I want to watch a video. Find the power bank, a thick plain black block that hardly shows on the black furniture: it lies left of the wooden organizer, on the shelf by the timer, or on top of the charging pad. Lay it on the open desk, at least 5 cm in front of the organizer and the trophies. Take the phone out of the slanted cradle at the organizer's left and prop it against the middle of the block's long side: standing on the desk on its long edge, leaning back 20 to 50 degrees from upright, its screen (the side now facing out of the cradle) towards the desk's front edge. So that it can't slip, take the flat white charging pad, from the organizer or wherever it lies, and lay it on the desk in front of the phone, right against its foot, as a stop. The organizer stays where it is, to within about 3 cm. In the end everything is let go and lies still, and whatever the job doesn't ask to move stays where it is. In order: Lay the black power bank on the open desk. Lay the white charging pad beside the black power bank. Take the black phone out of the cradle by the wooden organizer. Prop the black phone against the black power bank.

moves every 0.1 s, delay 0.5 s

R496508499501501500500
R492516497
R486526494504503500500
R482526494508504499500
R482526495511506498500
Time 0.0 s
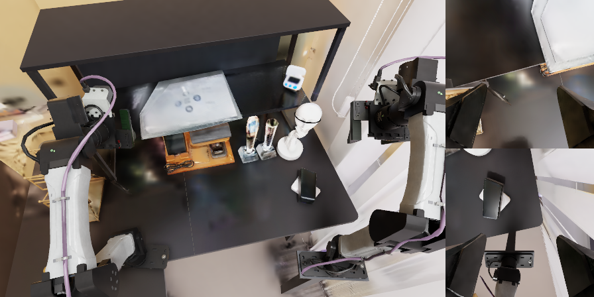C556 R600645354503588547600499496087 L425646360506557582600498494087

R484525500513508498500
R486527503513509499500
R486529504512510499500
R490519506511509499500
R489518506512509499495
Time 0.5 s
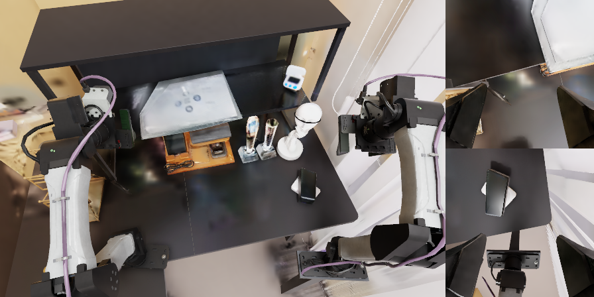C556 R594658349501590545600500497087 L425646360506557582600498494087

R489520506513509499495
R486527501512509499500
R490519503511509499500
R491516506511509500500
R492514507511509500500
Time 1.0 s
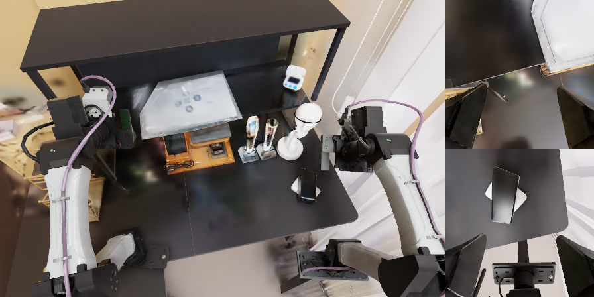C556 R587672347504587550600500492086 L425646360506557582600498494087

R491515504510508500500
R493512504510508500500
R495508506510508500500
R498503506509507500500
R498501506508506500500
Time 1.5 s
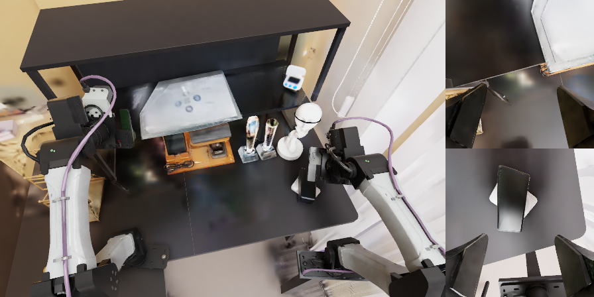C556 R580685345507584554599499488083 L425646360506557582600498494087

R499500505507505500500
R499501504507505500500
R499502503506505500500
R499502503506505500500
R499501503506504500500
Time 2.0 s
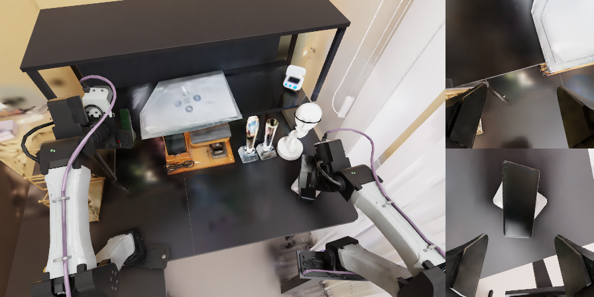C556 R577692344510581557599499484083 L425646360506557582600498494087

R500498503506504500500
R501496504506504499500
R502494504505503500500
R503495504505503499500
R503495503504503499500
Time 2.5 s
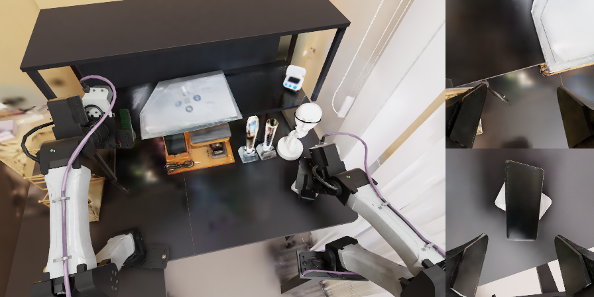C556 R575695344511580558598499482083 L425646360506557582600498494087

R503495503504503499500
R502496502503502500500
R502497501
hold
hold
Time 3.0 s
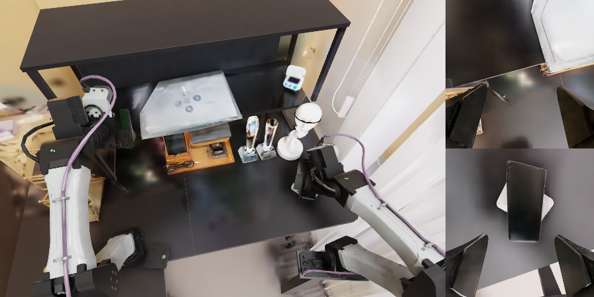C556 R575695344512579560598499481083 L425646360506557582600498494087

hold
hold
R501506503
R501510505
R502521510
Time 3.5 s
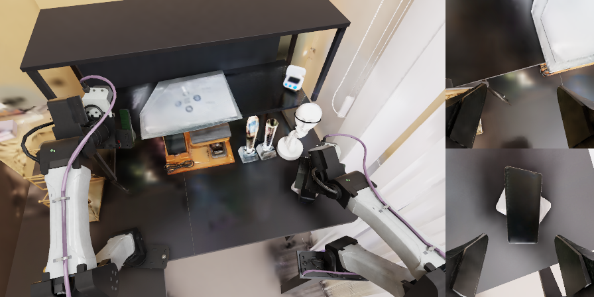C556 R576694345513578562598500480083 L425646360506557582600498494087

R503528515
R502524514
R499521514500497501500
R497516515502496502500
R497518513501495502500
R496514509500495502500
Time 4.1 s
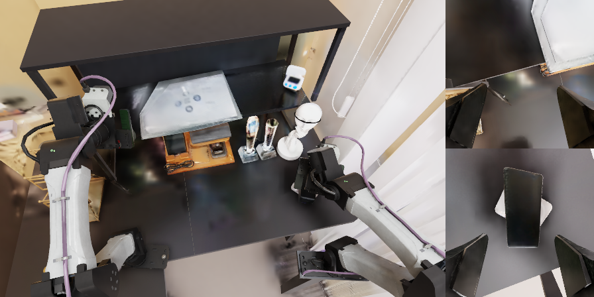C556 R577699346515578561597499478083 L425646360506557582600498494087

R495511509500495502500
R495511508500496502500
R496513506499496502500
R496513504498496502500
R496510504498496502500
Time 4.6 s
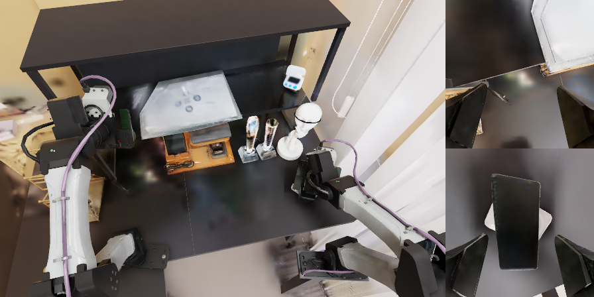C556 R579707349516577562597498477083 L425646360506557582600498494087

R496511504498496502500
R496512503498496502500
R496511501498496501500
R496507501498496501500
R496504501498496502500
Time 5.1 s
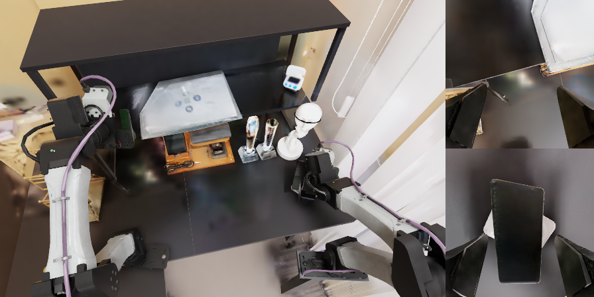C556 R579710352515576563597499477083 L425646360506557582600498494087

R496504501498496501500
R496505500497496501500
R496505499497496501500
R497504499497497501500
R498501500
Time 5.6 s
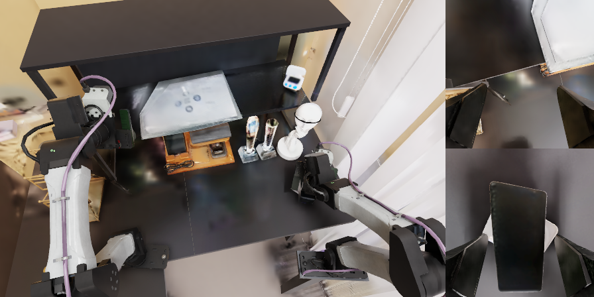C556 R579711352515576563597499478083 L425646360506557582600498494087

hold
hold
hold
R500498501
R500498501
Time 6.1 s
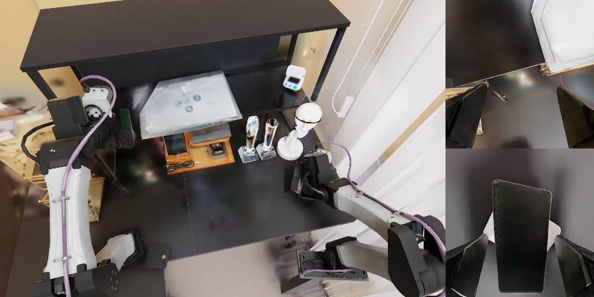C556 R578713352513577562598499480083 L425646360506557582600498494087

R500498502
R500498501
R500498501
R500498502
R500498502
R500498501
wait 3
R501500500500500500460
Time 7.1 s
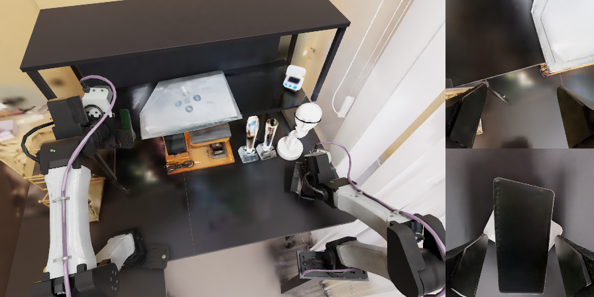C556 R578713352512578562598500481083 L425646360506557582600498494087

R501500500500500500460
R501500500500500500460
R499500500500500501460
R499500500500500500460
R499500500500500500460
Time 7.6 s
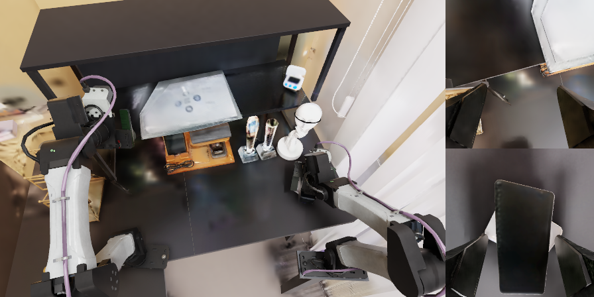C556 R578713352512578562598500481068 L425646360506557582600498494087

hold
hold
hold
hold
R499496500
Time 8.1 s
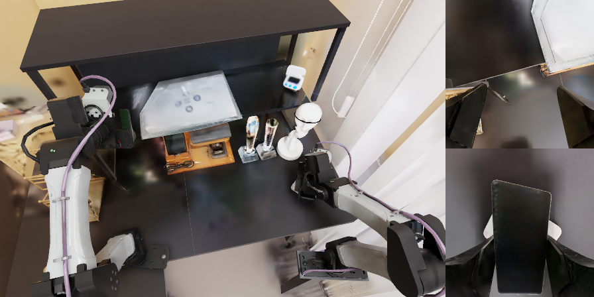C556 R578713352512578562598499481056 L425646360506557582600498494087

R499491500
R495481499500498500490
R492471499501497501490
R479461499503489501490
R467452501506481503490
R453452502508471504490
R446456502508465504490
R442467498507459503490
R439473497507456503490
R438477497507454504490
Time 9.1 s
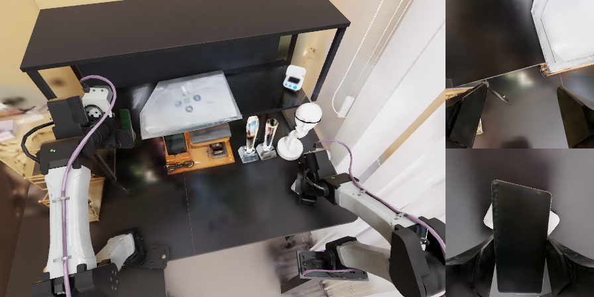C556 R574708348509582556599497488056 L425646360506557582600498494087

R435477498507453505490
R432479500507452506490
R429479499508451508490
R427482499508450510490
R425484499508449511490
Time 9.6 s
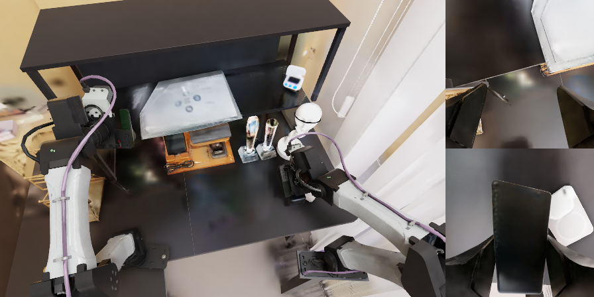C556 R553701344478583551592499540056 L425646360506557582600498494087

R422485500509449513490
R420486500509449514490
R420487498508449516490
R422488496507449516490
R430494495506456516490
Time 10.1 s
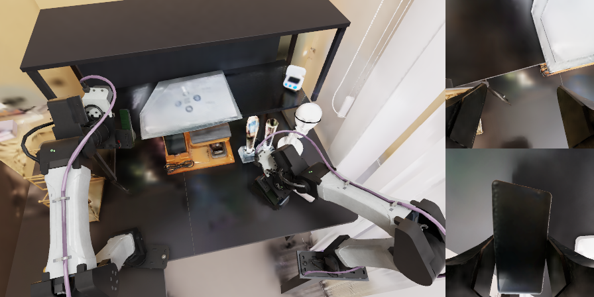C556 R534704340456586526556504583056 L425646360506557582600498494087

R439500492505461515490
R453507491504471513490
R461511493503479512490
R468506496503486513490
R471503499503489513490
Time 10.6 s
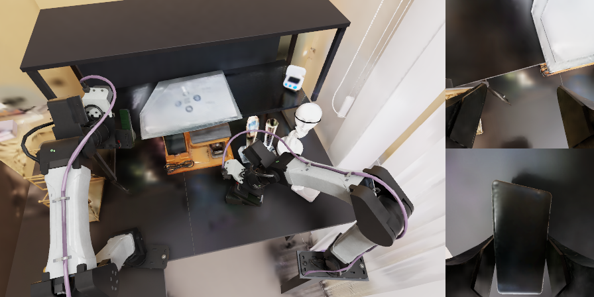C556 R513708339446584500509505599056 L425646360506557582600498494087

R476503498502491511490
R481504496501493509490
R485504494500494507490
R488504493499494506490
R489504492499495505490
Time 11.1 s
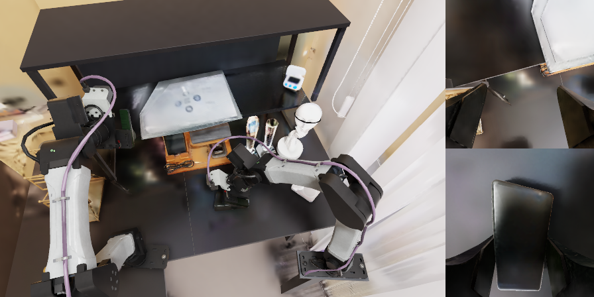C556 R505715338444582490487503599056 L425646360506557582600498494087

R490504492498495505490
R490504492498495505490
R490504492498495505490
R492504492498495504490
R494504491498496503490
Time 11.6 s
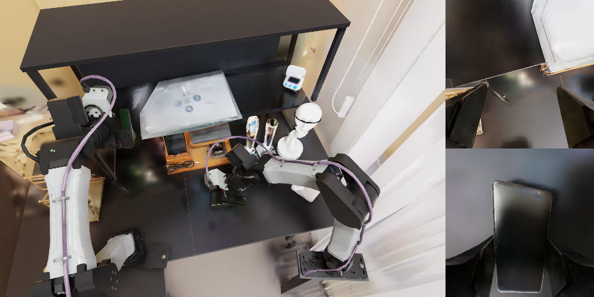C556 R502715339441580491485501599056 L425646360506557582600498494087

R496504491498497502490
R498504491498497501490
R499504491497498501490
R501504492497498500490
R502503493
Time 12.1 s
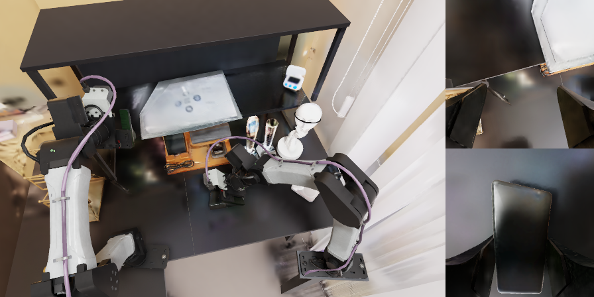C556 R500715339439578490484499599056 L425646360506557582600498494087

R504504494
R504504495
R504504495
R504504495498500498490
R504503495498500498490
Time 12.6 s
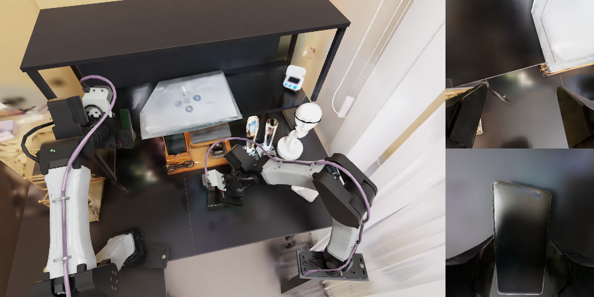C556 R499715338437577489481499598056 L425646360506557582600498494087

R504503495498500498490
R504504495498500498490
R504503496498500498490
R504503496498500498490
R504503496498500498490
R504503496498500498514
R504503496498500498500
R504503496498500498500
R504501502500502498488
R503500503501502498487
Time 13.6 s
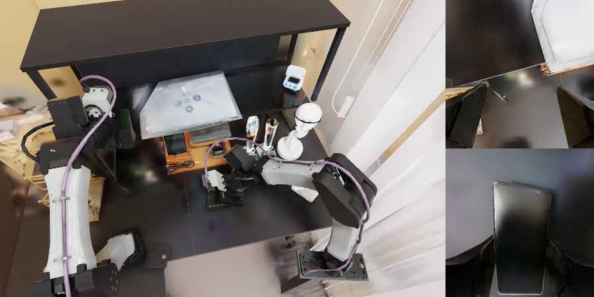C556 R498715338436576488481499598056 L425646360506557582600498494087

R503500503501502498491
R503500504
R503500504
R503500503
R503496503501502498522
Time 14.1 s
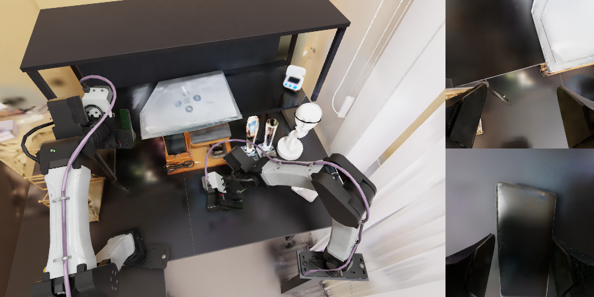C556 R498716336436576486479501598057 L425646360506557582600498494087

R503493503501502498522
R501479505502502500516
R497465509504502502500
R504452514505505503500
R512442517506508504500
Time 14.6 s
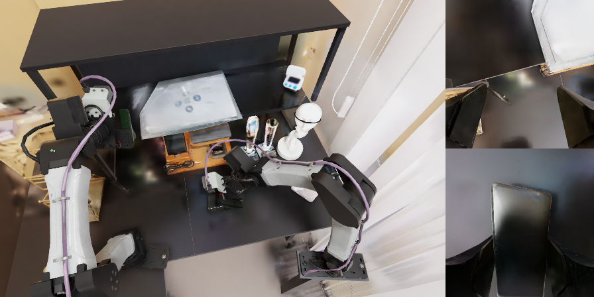C556 R500717335438577484480503598071 L425646360506557582600498494087

R532443521506515503500
R549450527506521502500
R566466530506529500500
R577481528504532498500
R581490527503535496500
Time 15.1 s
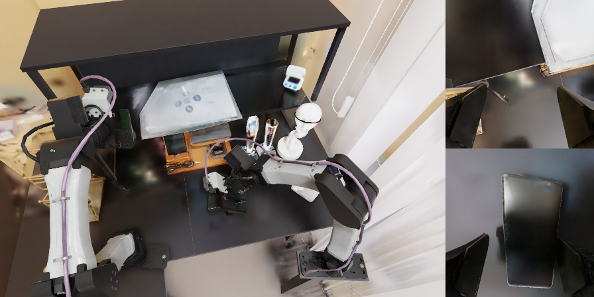C556 R503711334441579484482507598080 L425646360506557582600498494087

R580490529504536497500
R579491530506535497500
R579493528506534496500
R574498527506529496500
R570503524505524496500
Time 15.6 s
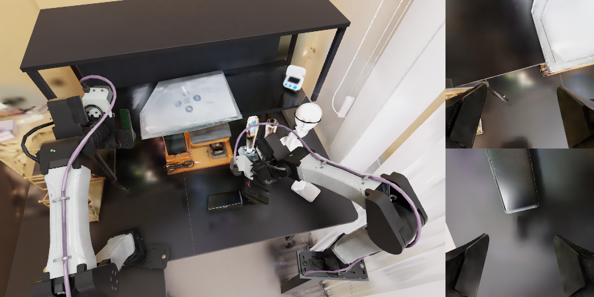C556 R528700340440580504516507598080 L425646360506557582600498494087

R563508522506517496500
R558510520507512496500
R543508518508506497500
R532506516507503498500
R516501514508499499500
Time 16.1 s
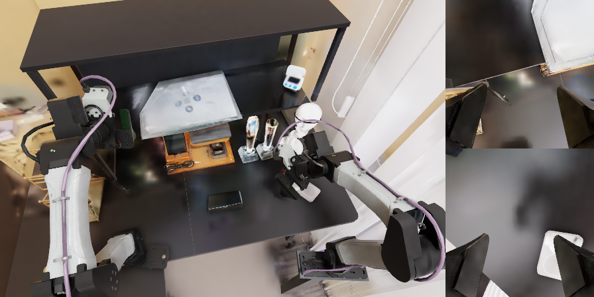C556 R559702347451583527558508581080 L425646360506557582600498494087

R508497514508497499500
R503495514509497500500
R502494514509497500500
R502494514508498500500
R502494514508498500500
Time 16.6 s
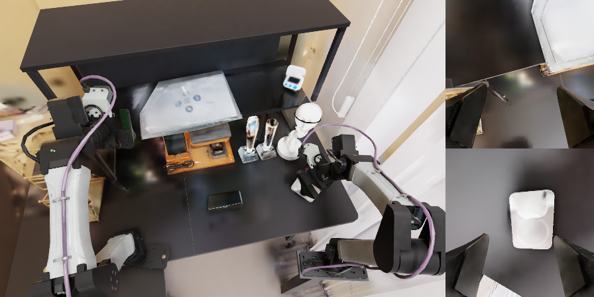C556 R576707349459585533570507571080 L425646360506557582600498495087

R503494513508499500500
R502495511507499500500
R501496508505500500500
R500497504
R500497502
